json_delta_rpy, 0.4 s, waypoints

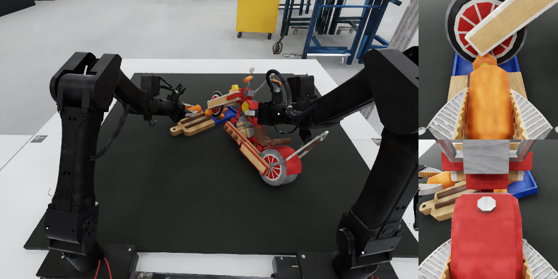R 431 -120 143, 69 58 -44, 48 -82 -32, 42. L 532 105 82, 52 -74 -42, -83 -55 -5, 32. Camera -195 -3 566, 75 4 -66, 4 -100 -1

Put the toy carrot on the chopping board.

{"right": {"position": {"x": -16.5, "y": 9.9, "z": -22.1}, "rotation": {"roll": -0.5, "pitch": 4.5, "yaw": 4.1}, "grip": 0.00}, "left": {"position": {"x": -6.9, "y": 9.0, "z": -12.4}, "rotation": {"roll": 1.6, "pitch": 4.0, "yaw": 1.6}, "grip": 0.00}}
